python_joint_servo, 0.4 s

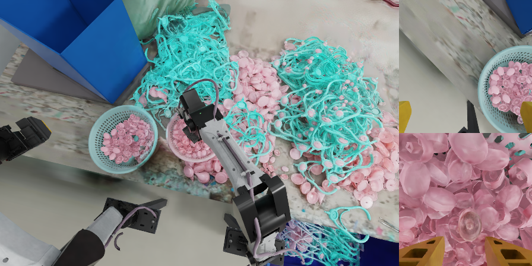R joints 39 122 99 -57 0 -13, 351 55 69, 14 12 -98, 78 -62 4, 33. L joints 58 76 98 -85 6 10, 160 450 310, 33 32 -89, 72 -69 1, 94. Camera 151 3 752, 27 6 -96, 22 -98 0
right.servo_j([0.675, 2.132, 1.732, -0.995, 0.003, -0.219])
right.gripper.move(0.033)
left.servo_j([1.007, 1.330, 1.710, -1.483, 0.112, 0.179])
left.gripper.move(0.094)

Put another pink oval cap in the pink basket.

right.servo_j([0.599, 1.933, 1.686, -1.130, 0.007, -0.196])
